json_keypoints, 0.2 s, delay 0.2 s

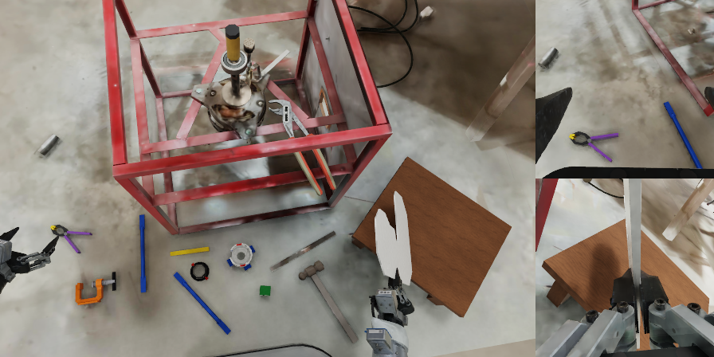R 203 -416 331, 80 -44 -41, -14 -79 60, 4. L 420 469 367, 76 -28 -58, -34 -94 0, 101. Camera 170 -26 1297, 32 -9 -94, -14 -99 5
{"right": {"points": [107.4, -362.3, 379.5, 204.9, -406.1, 323.5, 201.6, -425.1, 337.9]}, "left": {"points": [328.7, 502.1, 437.1, 399.5, 411.8, 367.1, 441.2, 525.8, 367.3]}}

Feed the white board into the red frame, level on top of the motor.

{"right": {"points": [90.4, -317.9, 412.0, 193.4, -329.5, 350.6, 191.5, -349.0, 354.4]}}
